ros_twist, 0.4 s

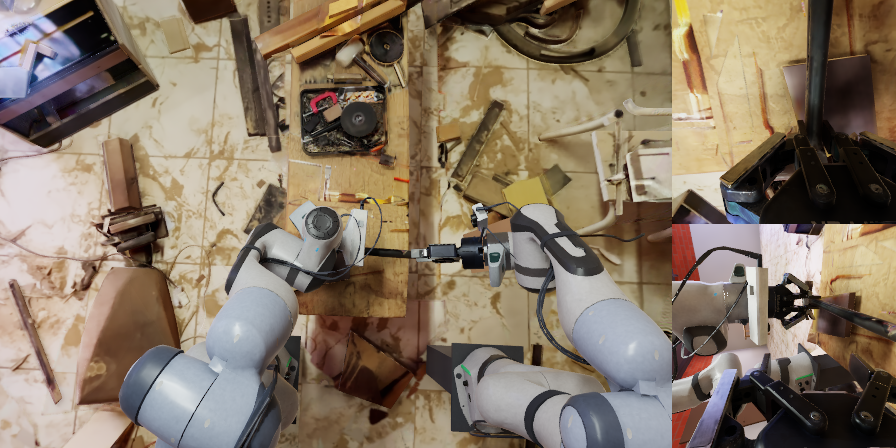R 293 -65 200, -6 95 -30, 0 -30 -95, 88. L 317 155 77, -4 2 -100, -100 4 4, 23. Camera 190 114 1316, 15 1 -99, 4 -100 0

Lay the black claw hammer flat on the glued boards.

right_twist: {linear: {x: 0.000, y: 0.000, z: 0.000}, angular: {x: 0.00, y: 0.00, z: 0.00}}
right_gripper: {position: 0.088}
left_twist: {linear: {x: -0.048, y: -0.011, z: -0.044}, angular: {x: -0.01, y: -0.01, z: 0.20}}
left_gripper: {position: 0.000}
